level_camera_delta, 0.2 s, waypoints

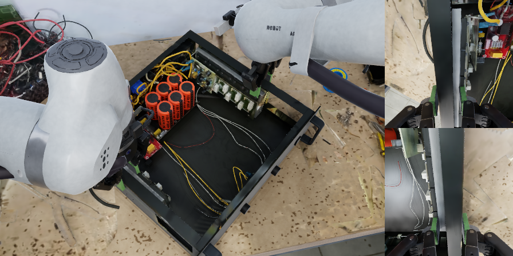R 155 664 482, 2 100 -7, 65 4 76, 37. L -129 652 257, 0 100 -4, 65 3 76, 34. Camera 771, 0 87 49, 100 0 0

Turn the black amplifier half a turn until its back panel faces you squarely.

R477477511505497501463 L514474483503498499466
